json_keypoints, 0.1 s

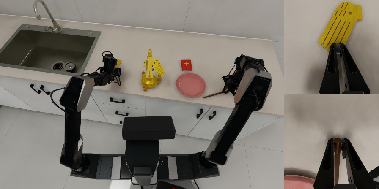R 344 -478 13, 6 -1 -100, -97 -24 -6, 11. L 528 179 19, 79 0 -61, 0 -100 0, 7. Camera -115 -7 798, 50 1 -87, -2 -100 -2
{"right": {"points": [337.2, -476.9, 132.8, 359.1, -474.3, 13.9, 329.6, -481.8, 12.2]}, "left": {"points": [433.6, 179.1, 92.8, 528.4, 165.7, 19.3, 528.5, 192.5, 19.3]}}

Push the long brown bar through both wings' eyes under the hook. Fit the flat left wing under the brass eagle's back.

{"right": {"points": [336.8, -476.5, 141.7, 353.7, -475.2, 22.4, 334.3, -480.1, 21.3]}, "left": {"points": [433.1, 178.5, 102.0, 528.1, 168.5, 28.8, 528.2, 188.5, 28.9]}}
